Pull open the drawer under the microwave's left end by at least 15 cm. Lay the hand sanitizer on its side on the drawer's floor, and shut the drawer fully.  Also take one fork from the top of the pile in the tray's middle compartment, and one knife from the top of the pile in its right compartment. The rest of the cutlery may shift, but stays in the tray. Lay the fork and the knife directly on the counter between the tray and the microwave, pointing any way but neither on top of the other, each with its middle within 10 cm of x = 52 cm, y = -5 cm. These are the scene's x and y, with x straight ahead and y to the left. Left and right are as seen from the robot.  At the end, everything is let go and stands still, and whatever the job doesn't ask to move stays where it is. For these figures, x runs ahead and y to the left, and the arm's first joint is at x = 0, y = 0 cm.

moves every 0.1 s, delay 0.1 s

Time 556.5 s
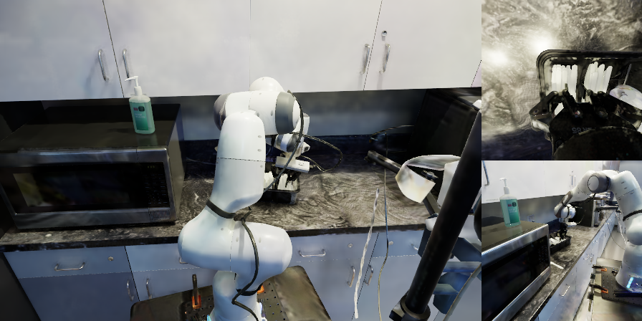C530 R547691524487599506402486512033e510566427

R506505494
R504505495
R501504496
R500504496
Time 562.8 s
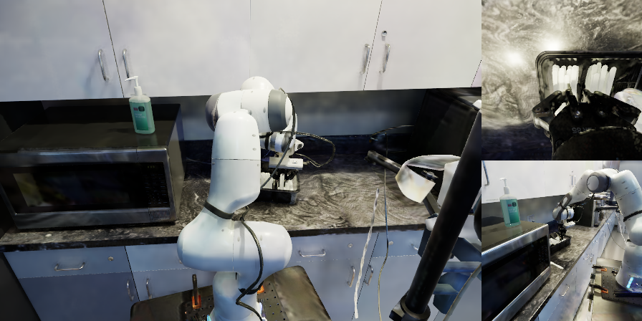C530 R547691524501600503401501514021e505565428

R499503500
hold
hold
hold
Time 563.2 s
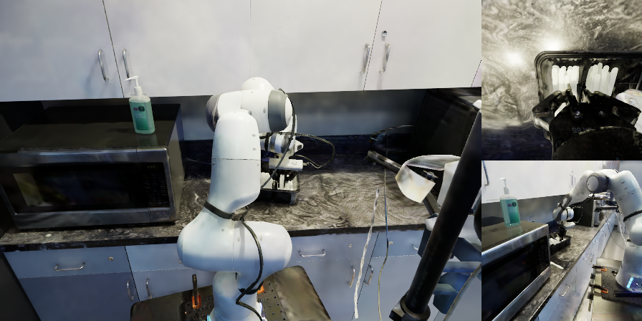C530 R547692524501600503401501514021e505566428

hold
hold
R500500499500499500478
R500501499500500500478
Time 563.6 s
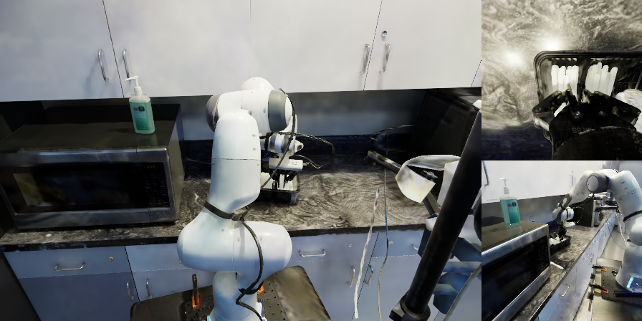C530 R547692524501600503401500514017e505566428

R500500499500500500483
R500500499500500500486
R500500499500500500486
R500500499500500500486
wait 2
R500494499
R500488499
R498473496
R496459493
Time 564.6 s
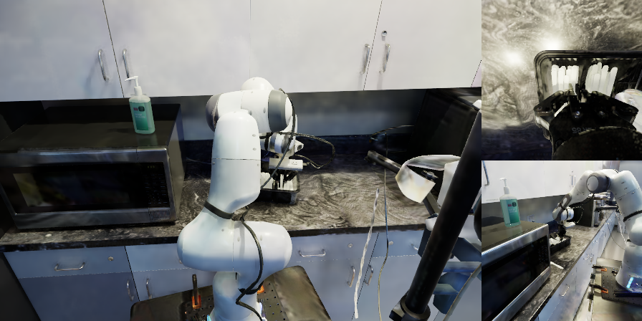C530 R547691524501600504401500514013e505565427

R486446479
R477439464
R454451448497500500490
R435465437496501499490
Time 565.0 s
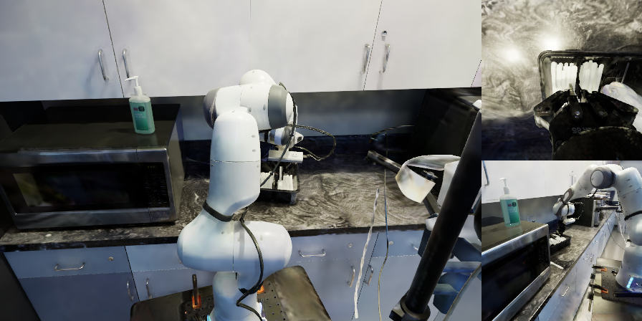C530 R542678522500600507401499512013e503558419

R420482431496502499490
R414492431497502499490
R415496433498502498490
R417497435
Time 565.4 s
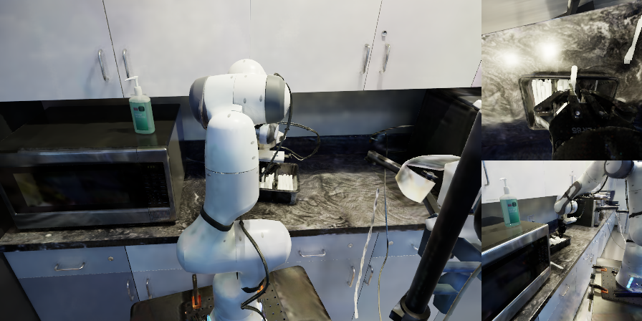C530 R517675506499600503401498512013e499549404

R420497437500502498490
R421496439501502498490
R425500442502503498490
R427505445502503498490
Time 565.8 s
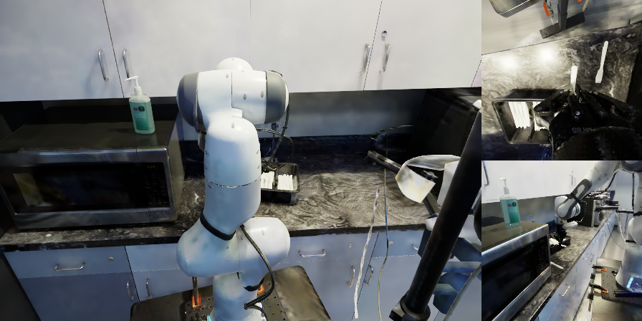C530 R494676493499600502401499511013e496545394

R447525459502503498490
R466544472501502498490
R488554486501502497490
R499559496500503497490
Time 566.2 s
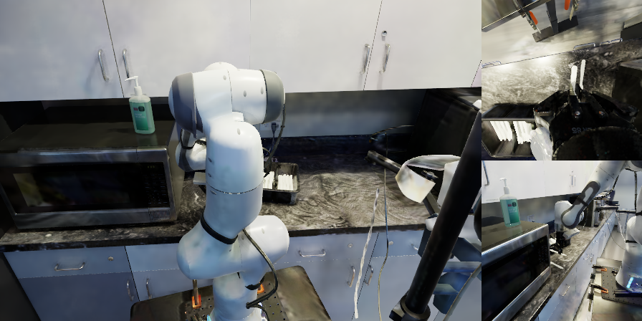C530 R476685481499600504401498511013e493545391

R502550501499503498490
R500539503499503498490
R499527504
R498519505
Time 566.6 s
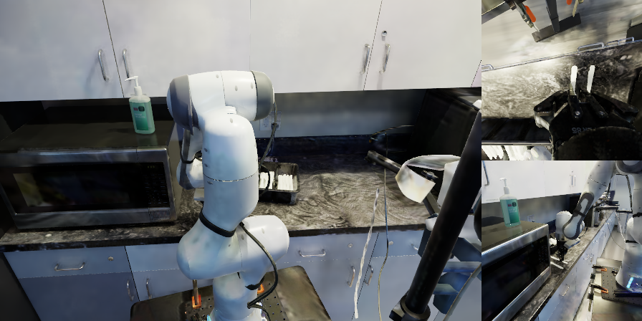C530 R477699480500600504401500511013e490548401

R497513505
R496510505
R496506504
R496504504
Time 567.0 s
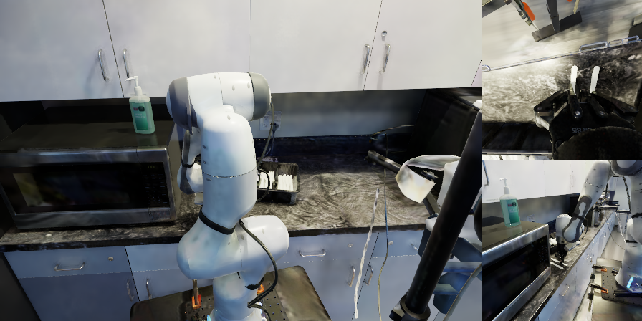C530 R478701480501600504401500512013e489549404

R496504503499502500514
R496504503499502500510
R497504503499502500510
R498505502
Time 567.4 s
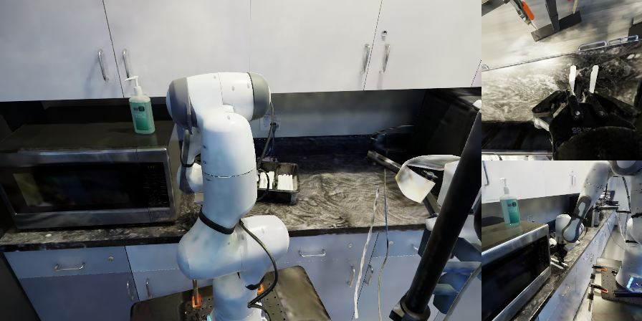C530 R477701481500600504401500512024e489549404

R499504501
R499503500
R500500500500500500500
hold
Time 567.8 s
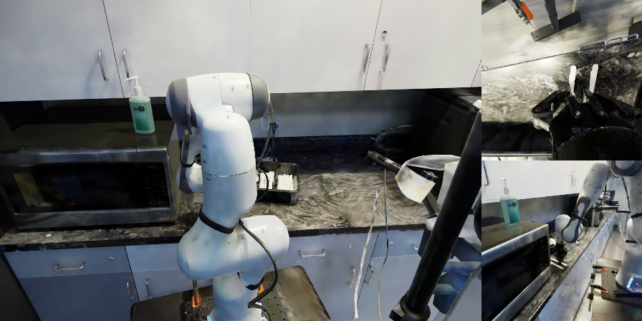C530 R477702481500600504401500513023e489550405

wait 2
R500490500
R500481500
R498464504502500500512
R495449506504500499512
R491441511508500498509
R488439514511500497500
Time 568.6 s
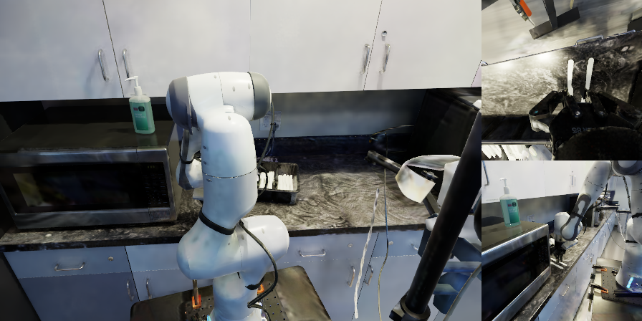C530 R475694486500600509401499514035e490548401

R489449511511500497500
R492460507509500497500
R497474501506499498500
R500483496503499498500
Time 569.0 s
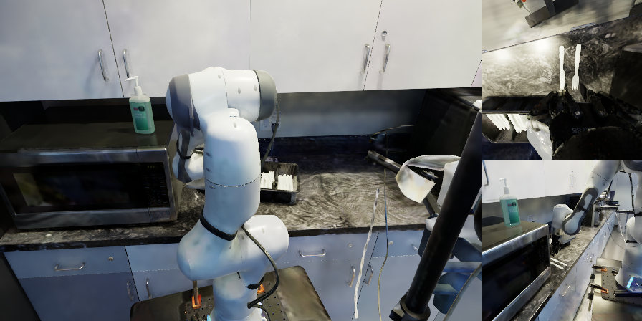C530 R471684491501598518401499514035e491545394

R502489494
R502491493
R502491493
R502491493
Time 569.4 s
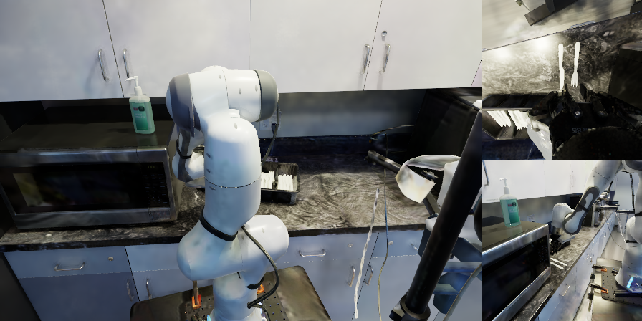C530 R471682492502598520401499514035e492545393

R502492493
R502493492
R503496493
R503498495
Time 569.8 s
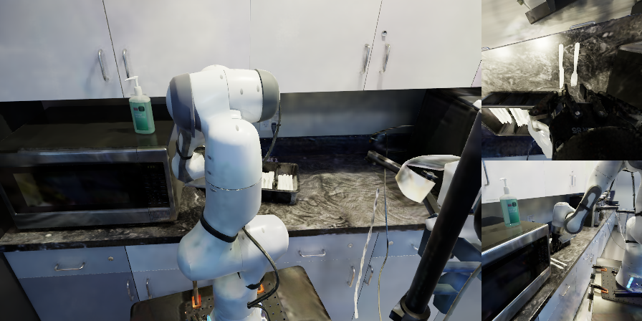C530 R471680491502598521401500513035e492544391

R503500498
hold
R500502502
R500502502
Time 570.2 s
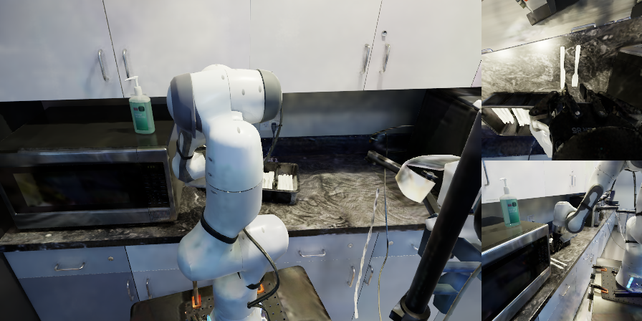C530 R472680490503598520401500513035e493544389

R499501502
R500501502
R500501502
R500501502
R500501502
R500501502
R500501502
R500501502
R500501502
R500501502
R500501502
R500501502
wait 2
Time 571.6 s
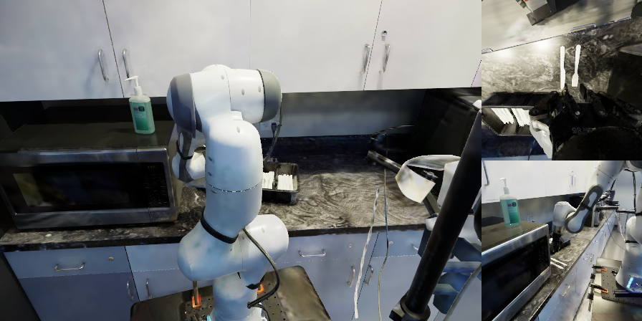C530 R472680490503598520401500513035e493544390

hold
hold
hold
R501505492498500500490
R503510484496500501490
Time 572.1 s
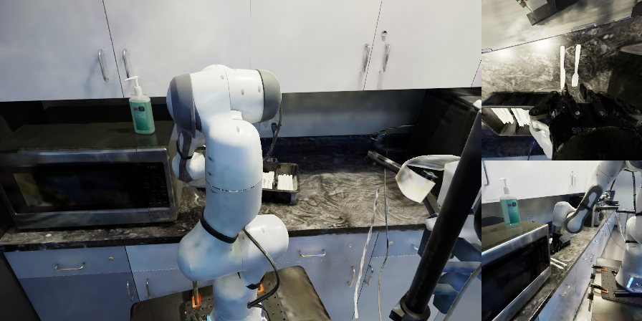C530 R472680490503598520401500513032e493544390

R505520469492500501493
R506528457490500502500
R507534447488500503500
R508536442487500504500
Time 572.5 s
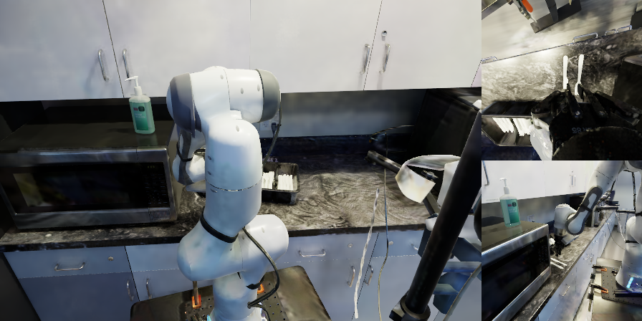C530 R474687481503599511401502514025e492544391

R506536452489499503500
R504534463492499503500
R501528478496499502500
R499523488
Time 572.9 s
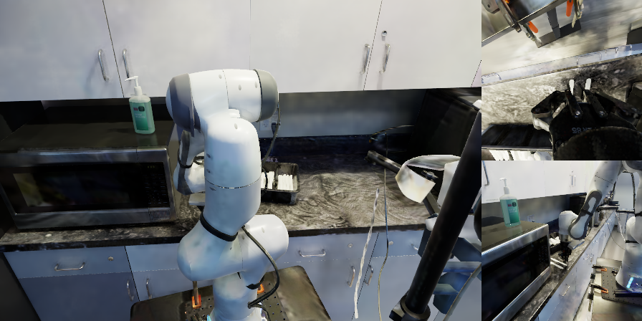C530 R476696470502600501401502513025e492545393

R498516495
R497512497502500503500
R497507498502500503500
R497504499502500502500
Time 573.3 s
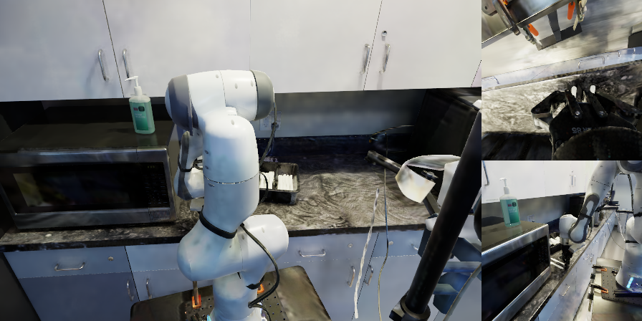C530 R476701468502600498401502513025e490546397

R496502499502500502500
R496501500503500502500
R496501500503500502500
R497501500503500502500
R497501498
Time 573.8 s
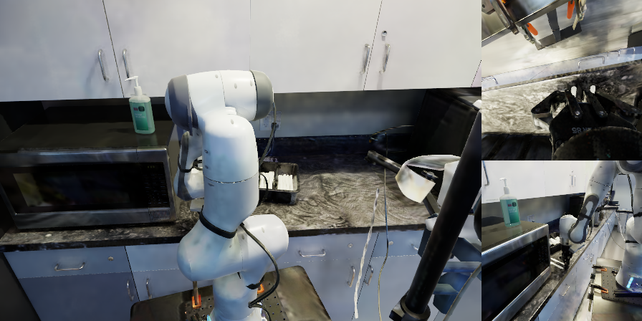C530 R476701468502600499401502513025e490547398

R498501497
R499501497
R499500498
hold
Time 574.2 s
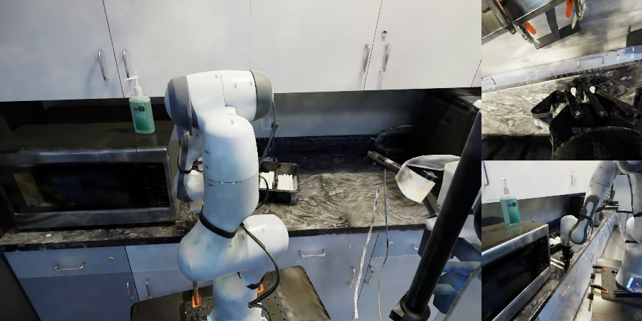C530 R476702468500600501401500513025e490547398

hold
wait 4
R500499499
R500499499500500500474
R500499499500500500474
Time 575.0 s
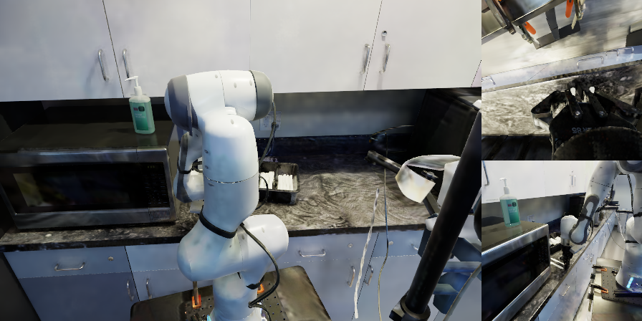C530 R475702468500600501401500513021e490547398

R501499499499500500478
R501499499499500500486
R501499499499500500486
R501499499499500500486
R501499499
R501499499
R501499499
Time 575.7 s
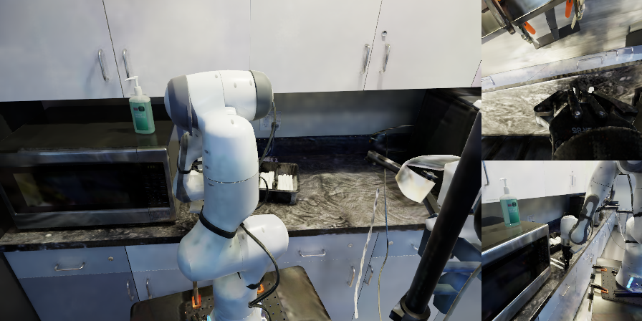C530 R475702467500600501401500513013e490547398

R501499499
R501495499
R501492500
R504488501
R507484502
R515487503
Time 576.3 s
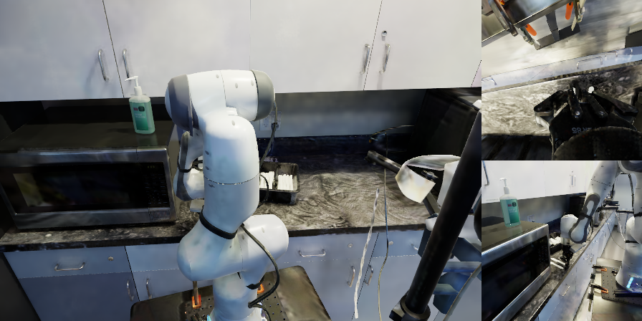C530 R476700467500600500401500513013e491546396

R523491504
R525499503
R523506502
R515510501
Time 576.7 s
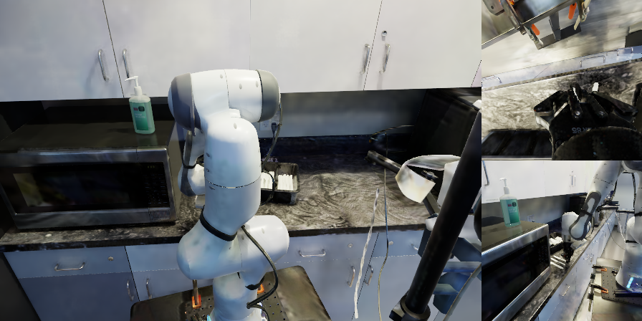C530 R482698468500600500401500513013e493545394

R508513502
R504514504
R502514505
R502512507
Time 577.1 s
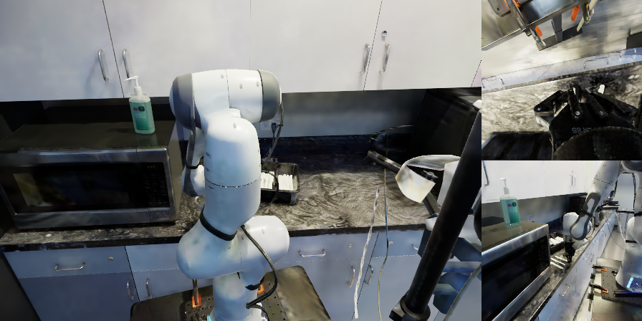C530 R483699466500600498401500513013e493545394

R501510508
R501508509
R501508509503500500490
R501507509503500500490
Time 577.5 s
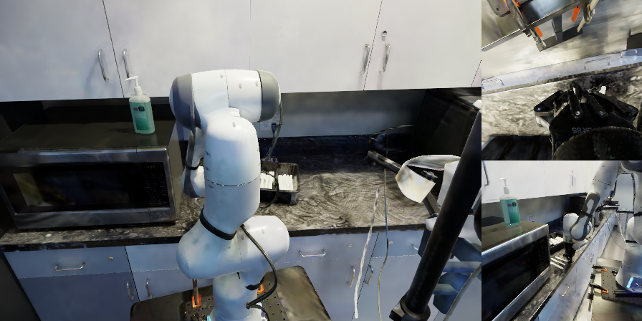C530 R484700467500600499401500513013e493546396

R501507507
R501505504
R501503503
R500500503
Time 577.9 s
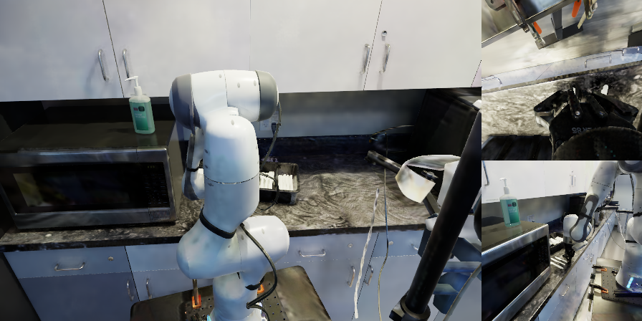C530 R484702468500600500401500513013e492546397

R500500502
hold
hold
hold
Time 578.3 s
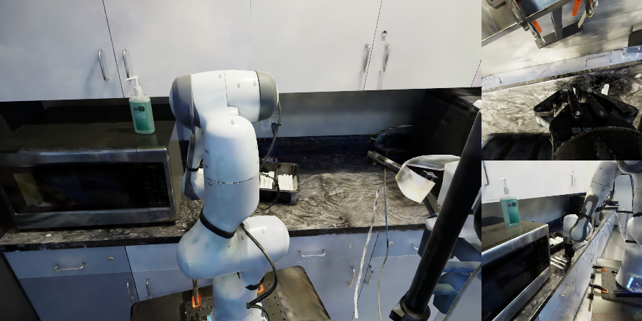C530 R484702468500600501401500513013e492546398

hold
R498500500500500500514
R499500500500500500509
R499500500500500500509
hold
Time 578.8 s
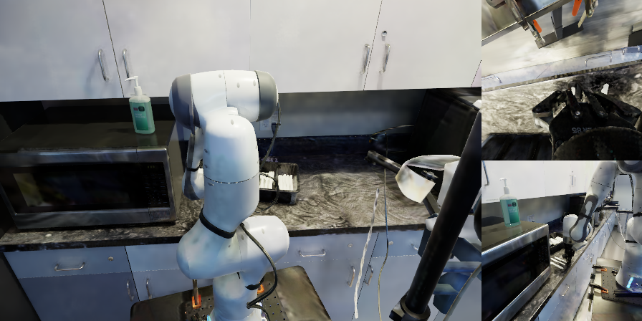C530 R484702468500600501401500513021e492547398

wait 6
R500495499
R500489499
R498481503
R497472506
R492475517500501499500
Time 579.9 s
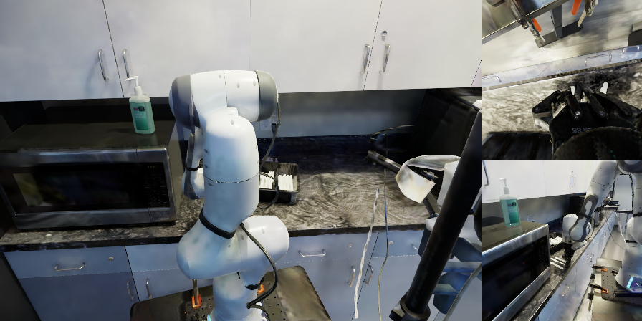C530 R483701470500600501401499512022e492546398

R489481526
R487490530500501499500
R487497531
R490503525499501498500
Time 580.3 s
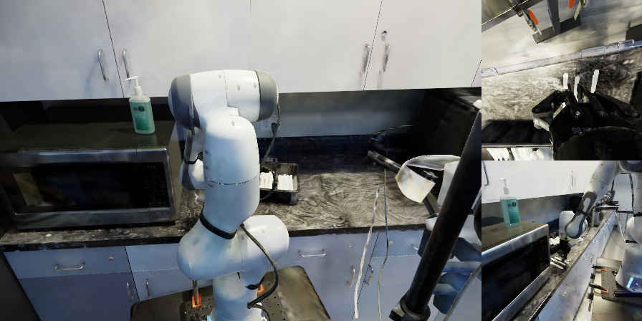C530 R480696478499600504401498512022e492546397

R491505520498502498500
R493504511498502499500
R496502505498502499500
R497499501498502499500
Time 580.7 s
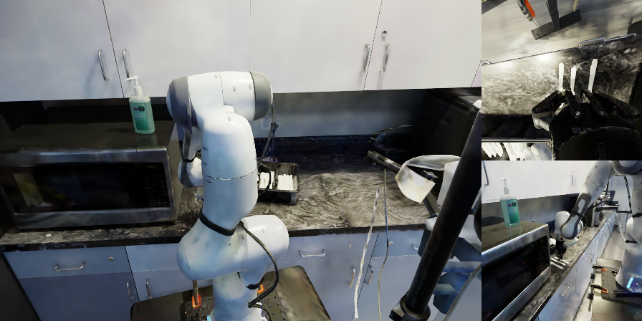C530 R478698484500600505401499511022e490548402

R498497499498502499500
R498497498498502499500
R498497498498502499500
R499497498
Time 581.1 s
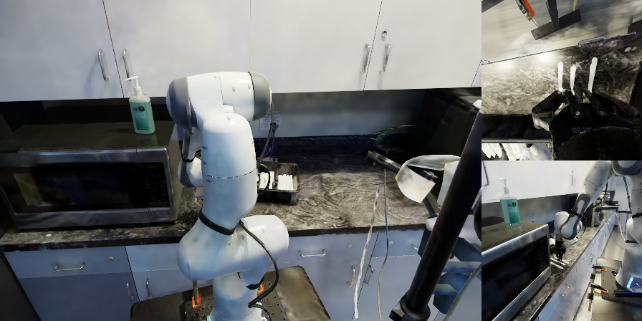C530 R478698484500600504401499512022e489549403

R500497499
R502498499
R503498499
R503498499
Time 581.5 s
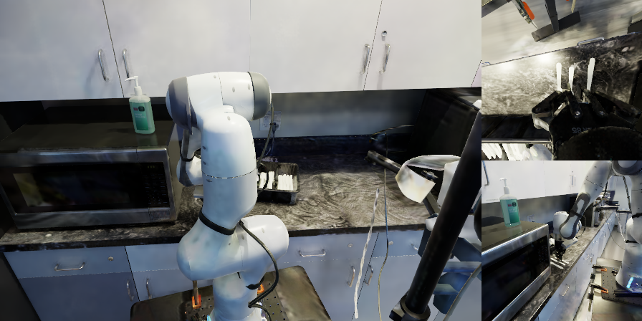C530 R477697484501600503401500513022e489549403

R502498499
R502498499
R501498499
R500498499
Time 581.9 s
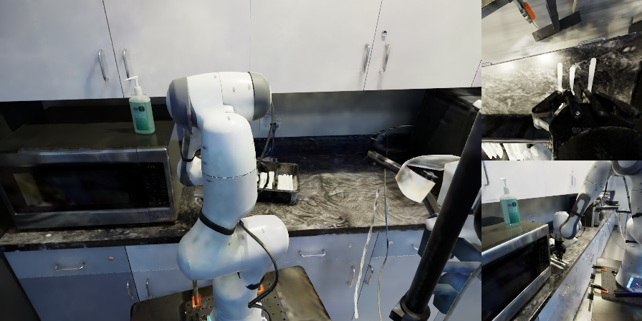C530 R478697484501600503401501513022e489549403

R500498499
hold
hold
hold
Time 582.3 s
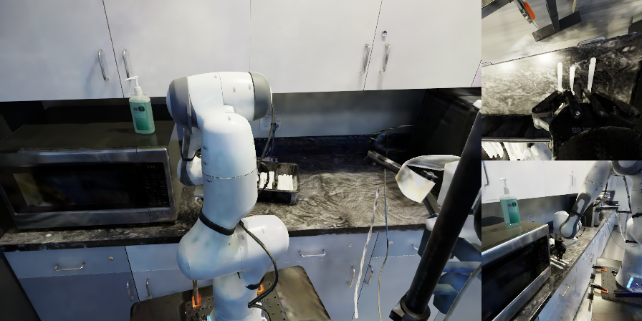C530 R478697484501600503401501513022e489549402

hold
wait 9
R500505501
R500510501
R500513501
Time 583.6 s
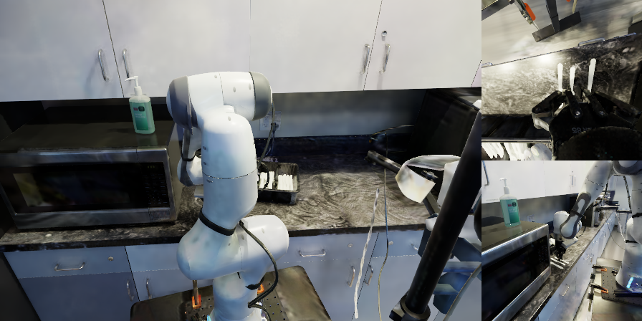C530 R478697483501600503401501513022e490548402

R500516503
R500516505
R500516506
R500515507
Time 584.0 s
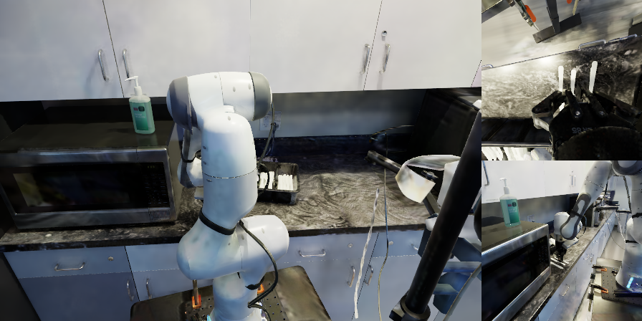C530 R478699482501600502401501513022e489549403

R499513507
R499511508
R499510508
R499509508502500501478
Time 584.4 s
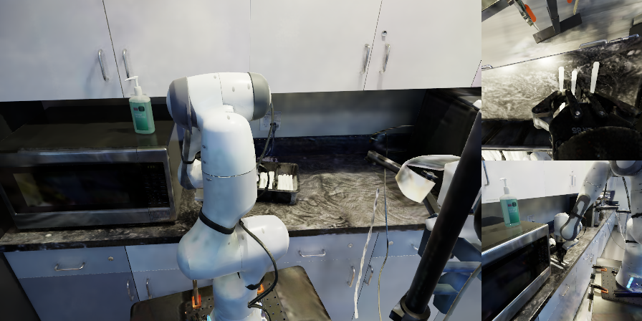C530 R478700482501600501401501513022e489549404

R499509508502500501478
R498509508502500501481
R498508506501500501491
R498506505
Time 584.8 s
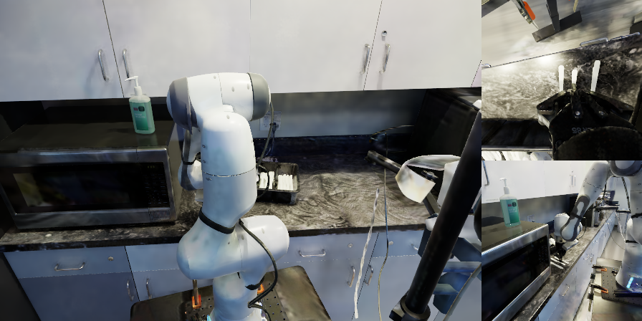C530 R478701483501600503401501514000e489550405

R499503504
R499503503
R499503502
R500503501
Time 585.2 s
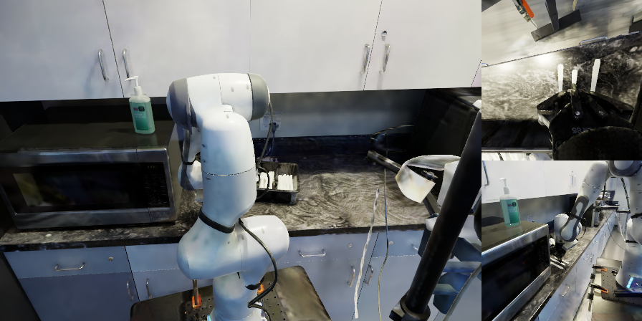C530 R478701484500600503401500514000e489550406

R500503500
R500503500
R500503500
R500503500
R500503500
R500503500
R500503500
R500503500
R500503500
R500503500
R500502500499500500523
R500501500499500500523
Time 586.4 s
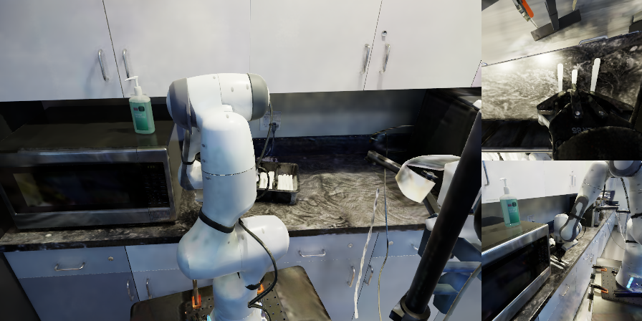C530 R478701484500600504401500513001e489550406

R500504500499500500520
R499505499499500500511
R498505498
R498505498
